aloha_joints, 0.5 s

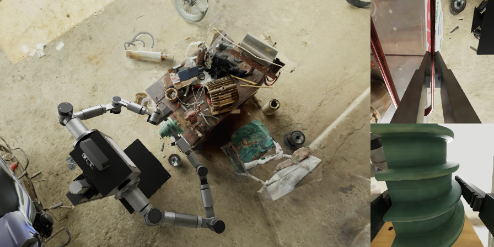R joints -24 40 18 -111 -13 -26 0, 383 -68 478, 11 99 8, -2 -8 100, 60. L joints 30 100 -11 -58 -49 84 27, 447 89 51, 12 0 -99, -99 6 -12, 4. Camera 260 -331 1746, 16 17 -97, 73 -68 0
[0.530, 1.746, -0.198, -1.005, -0.864, 1.473, 0.476, 0.05, -0.415, 0.695, 0.309, -1.938, -0.228, -0.447, 0.002, 0.65]

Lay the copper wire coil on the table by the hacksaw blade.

[0.507, 1.815, -0.173, -0.788, -0.907, 1.365, 0.585, 0.00, -0.415, 0.695, 0.309, -1.938, -0.228, -0.447, 0.002, 0.21]
